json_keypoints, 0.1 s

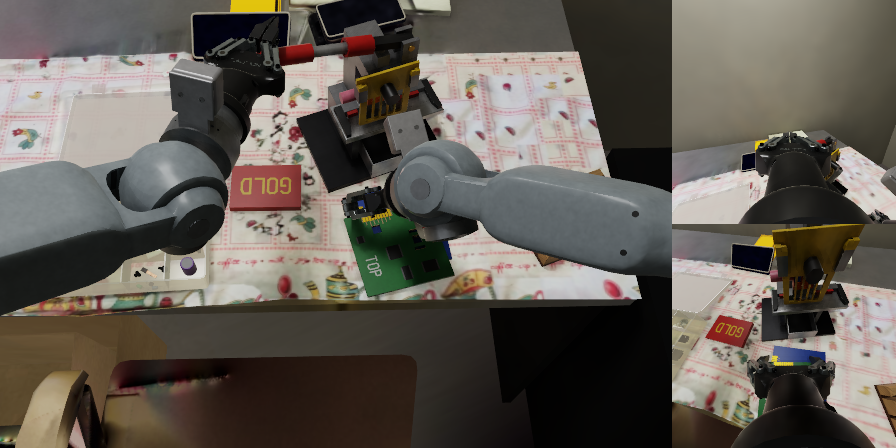R 606 -91 17, 45 10 -89, 19 -98 -2, 94. L 702 45 292, 92 -32 -20, -33 -94 -1, 4. Camera 111 13 876, 47 -3 -88, -7 -100 0
{"right": {"points": [551.3, -103.4, 122.8, 594.8, -35.2, 17.4, 616.4, -147.2, 15.6]}, "left": {"points": [591.3, 84.5, 316.6, 698.2, 34.4, 292.1, 706.1, 56.6, 292.4]}}

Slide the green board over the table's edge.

{"right": {"points": [552.5, -104.9, 123.4, 596.6, -37.7, 17.7, 617.9, -149.3, 16.7]}, "left": {"points": [591.9, 74.7, 309.8, 700.5, 27.2, 287.9, 707.6, 49.1, 287.9]}}
